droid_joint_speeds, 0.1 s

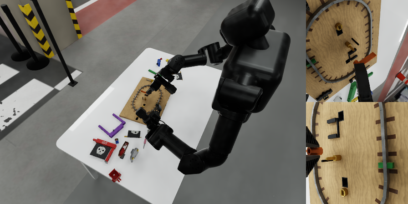R joints -38 -17 51 -81 97 -41 59, 523 -12 89, 49 6 -87, -9 100 2, 12. L joints 2 34 -20 -93 52 28 -22, 433 96 84, 52 -74 -43, -45 -66 61, 100. Camera 49 745 1082, 31 -55 -78, -87 -50 0

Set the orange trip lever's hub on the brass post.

[-0.05, 0.11, 0.02, 0.11, 0.02, 0.01, 0.01, 1.00, 0.01, 0.01, 0.01, -0.02, 0.01, 0.00, 0.00, 0.00]
